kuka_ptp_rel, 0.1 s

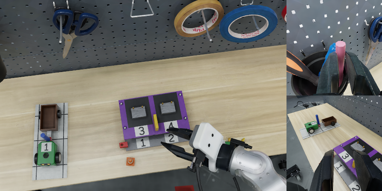R joints -12 -24 18 -13 11 14 36, 243 -10 149, 46 83 -32, 87 -49 -4, 25. L joints -38 66 6 21 -40 17 -38, 398 306 315, 91 -33 -24, -38 -90 -20, 11. Camera 107 55 787, 35 -3 -94, -10 -100 0

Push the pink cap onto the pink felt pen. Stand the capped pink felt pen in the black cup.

R: GRIP(25.5)
L: PTP_REL {A1 0.36, A2 -0.28, A3 -0.01, A4 0.03, A5 0.15, A6 -0.45, A7 0.08}
L: GRIP(0.5)
